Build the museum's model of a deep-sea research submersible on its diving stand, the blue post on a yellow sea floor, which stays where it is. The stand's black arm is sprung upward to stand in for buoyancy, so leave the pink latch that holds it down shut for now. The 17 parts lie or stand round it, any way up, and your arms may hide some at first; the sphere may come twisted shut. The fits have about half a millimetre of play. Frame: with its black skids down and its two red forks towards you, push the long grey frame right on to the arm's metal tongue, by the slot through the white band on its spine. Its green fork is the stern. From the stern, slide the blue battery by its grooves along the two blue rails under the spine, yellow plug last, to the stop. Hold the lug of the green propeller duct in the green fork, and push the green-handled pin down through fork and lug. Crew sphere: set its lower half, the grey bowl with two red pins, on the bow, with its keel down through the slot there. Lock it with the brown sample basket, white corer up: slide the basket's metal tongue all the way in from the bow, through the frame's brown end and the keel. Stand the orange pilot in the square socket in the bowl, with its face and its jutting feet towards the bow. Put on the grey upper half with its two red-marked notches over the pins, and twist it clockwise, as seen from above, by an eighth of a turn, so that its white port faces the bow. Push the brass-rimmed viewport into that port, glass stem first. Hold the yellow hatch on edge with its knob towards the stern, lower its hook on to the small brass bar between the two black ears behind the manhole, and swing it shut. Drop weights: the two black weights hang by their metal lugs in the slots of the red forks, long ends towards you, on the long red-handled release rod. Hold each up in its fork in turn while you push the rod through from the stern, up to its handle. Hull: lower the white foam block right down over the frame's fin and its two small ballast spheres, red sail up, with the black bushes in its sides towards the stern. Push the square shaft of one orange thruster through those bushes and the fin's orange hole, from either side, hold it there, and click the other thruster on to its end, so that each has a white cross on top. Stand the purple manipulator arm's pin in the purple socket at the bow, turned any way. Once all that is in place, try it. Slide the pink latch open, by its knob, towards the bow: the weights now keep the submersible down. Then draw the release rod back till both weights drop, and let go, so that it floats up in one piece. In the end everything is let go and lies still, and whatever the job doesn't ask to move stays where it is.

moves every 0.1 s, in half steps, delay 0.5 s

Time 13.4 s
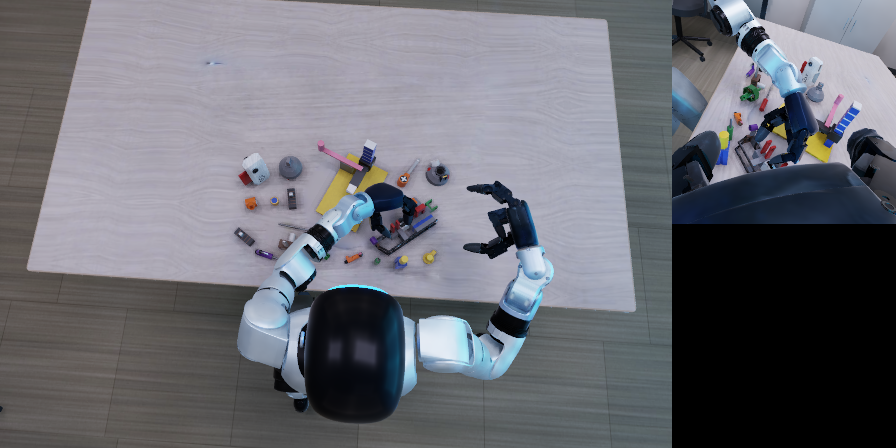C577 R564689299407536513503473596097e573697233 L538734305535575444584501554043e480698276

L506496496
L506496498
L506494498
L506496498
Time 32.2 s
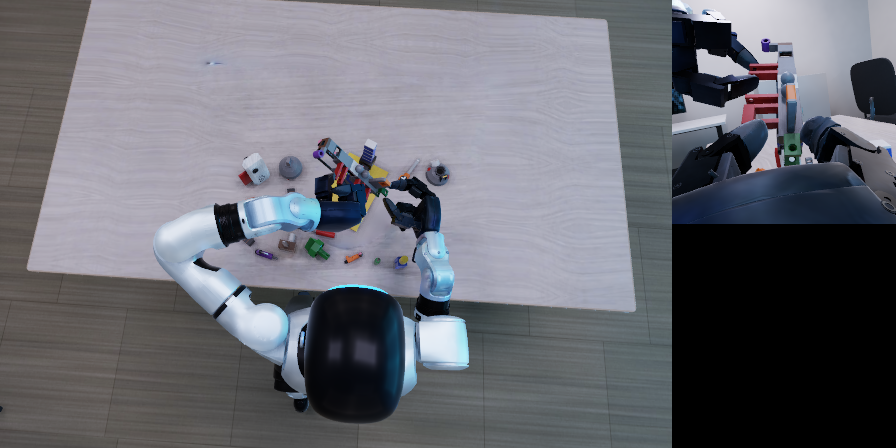C577 R527697314411475538535515592026e546710241 L502683314513531594563571468019e441651279

R486502507
R488504505
R490504505
R490502505
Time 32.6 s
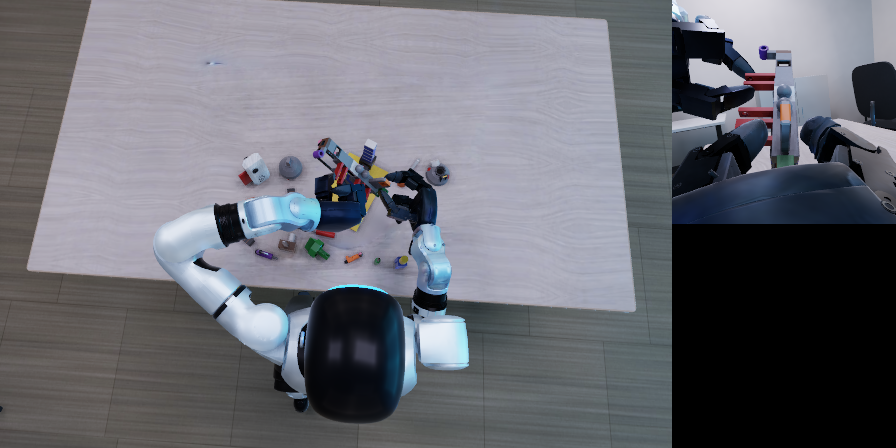C577 R524694317410476537535513593026e545710245 L502683314513531594563571468019e441651279

R492502504
R494504502
R496504500
R498504500
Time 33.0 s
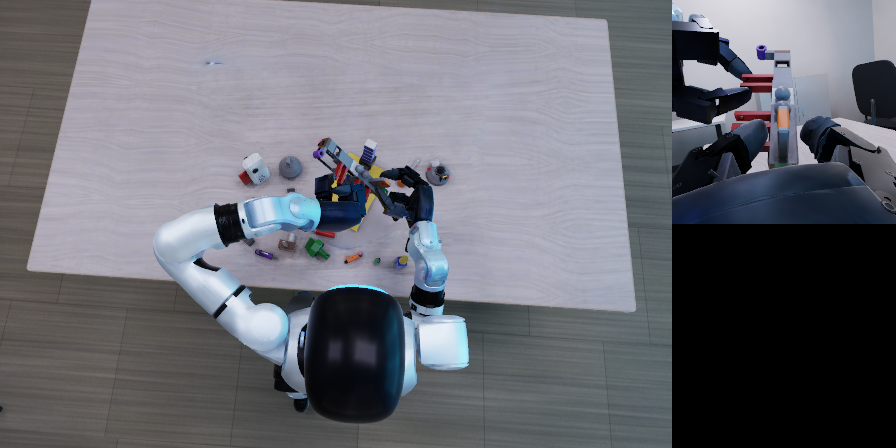C577 R523694318410476537535513593026e544709247 L502683314513531594563571468019e441651279

hold
hold
hold
hold
